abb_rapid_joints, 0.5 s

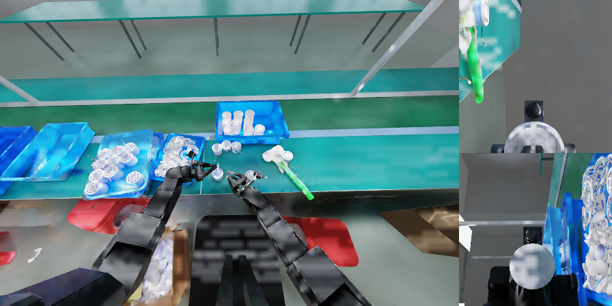R joints 14 3 25 -81 -86 23 18, 412 31 160, 72 70 -1, -1 -1 -100, 45. L joints 1 -15 -13 68 106 -23 -70, 451 99 163, 24 -97 -1, 1 -1 100, 2. Torso joints 0. Base. Camera 215 24 692, 50 1 -87, -1 -100 -1
T_ROB_R: MoveAbsJ [14.0,2.9,24.8,-80.6,-86.4,22.5,18.0], vmax, fine, tool0;
T_ROB_R: g_MoveTo 45.1;
T_ROB_L: MoveAbsJ [0.7,-15.4,-12.6,68.4,106.2,-23.1,-69.7], vmax, fine, tool0;
T_ROB_L: g_MoveTo 2.1;
Set_torso [0.0];
Set_base [0.0,0.0,0.0];

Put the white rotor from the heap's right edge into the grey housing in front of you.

T_ROB_R: MoveAbsJ [12.2,2.1,25.3,-79.3,-86.5,22.2,18.9], vmax, fine, tool0;
T_ROB_R: g_MoveTo 44.5;
T_ROB_L: g_MoveTo 0.0;
Set_base [-0.3,0.0,0.0];
